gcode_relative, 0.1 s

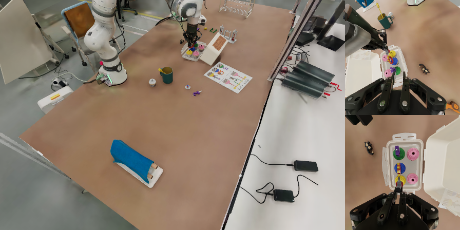R 349 -47 106, -6 -3 -100, 100 1 -6, 13. L 291 118 156, 10 -50 -86, -92 28 -27, 25. Camera 861 -1148 858, -32 50 -81, 86 50 -3

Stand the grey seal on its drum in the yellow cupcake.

T1 G91 G1 X0.0 Y0.0 Z0.0 A0.0 B0.0 C0.0 S0.0
T2 G91 G1 X-0.7 Y0.6 Z-3.1 A-0.3 B1.8 C1.4 S24.6
